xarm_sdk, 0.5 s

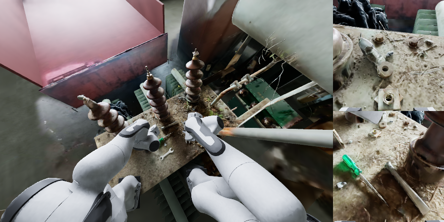R 379 -195 213, 16 52 -84, 96 -29 0, 52. L 391 123 116, 49 35 -80, 58 -82 0, 40. Camera 209 -42 962, 39 -3 -92, -9 -100 0
right.set_servo_cartesian([378.8, -194.8, 212.6, 180.0, -32.8, 73.1])
right.set_gripper_position(568)
left.set_servo_cartesian([391.0, 123.4, 116.2, -179.9, -36.8, 35.1])
left.set_gripper_position(438)

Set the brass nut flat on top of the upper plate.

right.set_servo_cartesian([379.0, -194.9, 212.8, 180.0, -32.8, 73.1])
right.set_gripper_position(575)
left.set_servo_cartesian([392.5, 123.5, 113.4, -179.6, -36.8, 35.1])
left.set_gripper_position(435)
